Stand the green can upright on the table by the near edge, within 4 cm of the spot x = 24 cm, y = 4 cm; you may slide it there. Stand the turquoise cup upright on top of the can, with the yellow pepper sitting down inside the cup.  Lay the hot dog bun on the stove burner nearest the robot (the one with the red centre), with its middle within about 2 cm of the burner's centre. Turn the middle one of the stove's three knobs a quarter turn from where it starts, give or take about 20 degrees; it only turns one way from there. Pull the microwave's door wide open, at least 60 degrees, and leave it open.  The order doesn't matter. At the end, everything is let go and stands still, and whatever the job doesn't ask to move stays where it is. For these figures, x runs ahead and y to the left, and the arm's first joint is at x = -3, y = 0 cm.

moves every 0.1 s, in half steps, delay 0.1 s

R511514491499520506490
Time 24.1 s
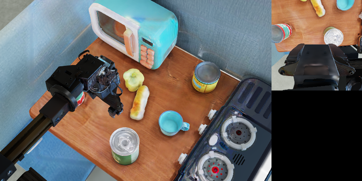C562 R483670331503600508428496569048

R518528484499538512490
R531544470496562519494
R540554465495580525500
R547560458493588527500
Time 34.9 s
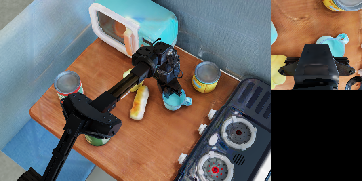C562 R520713358511598486431517571005

R490430497502492498495
R475438495504484498495
R441442477504478498495
R411446466502474500495
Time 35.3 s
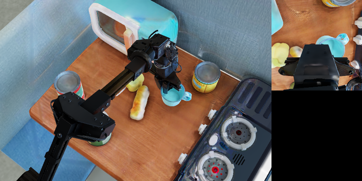C562 R516704356511598486427518567005

R399440460504472498495
R397438462505470495495
R395442460504470498495
R394444458506470497495
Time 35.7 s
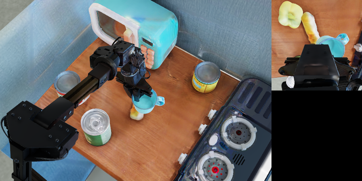C562 R496695346513598488417518553005

R394450456504472498495
R394454456504472498495
R409466466504474498495
R425476477506476499495
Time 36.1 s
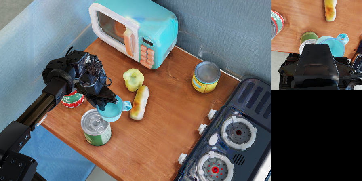C562 R476688337515598491409518537005

R456506487504482500495
R479530494500484500495
R494536501500492500495
R498534500
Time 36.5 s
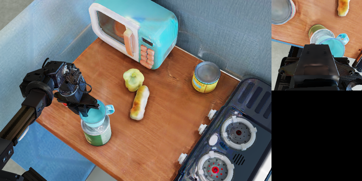C562 R469690334516599494405517528005

R498520500
R498506500
hold
hold
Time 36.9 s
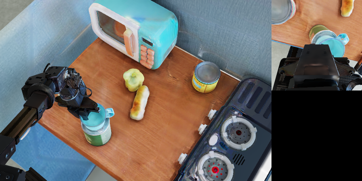C562 R468693334516599494405517526005

hold
R500500502500500500519
R500500504500500500519
R500500502500500500514
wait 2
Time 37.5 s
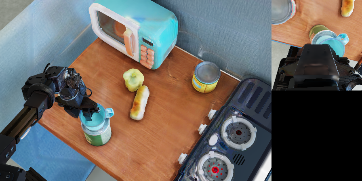C562 R468694334516598494405517526023

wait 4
R500466502
R498436504502502500500
R500426504504496502500
R504432503504488503500
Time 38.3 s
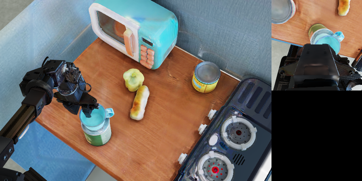C562 R468687334517598493405518526023

R523466523503478506500
R537494544501470508500
R565520569497460512500
R585536587496450515500
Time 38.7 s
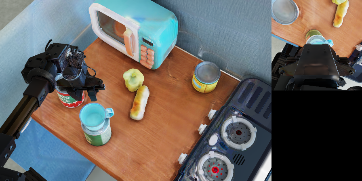C562 R473680341516599498401516503023

R595548589496450515500
R597554585494452517500
R583558571492456515500
R567562558493462513500
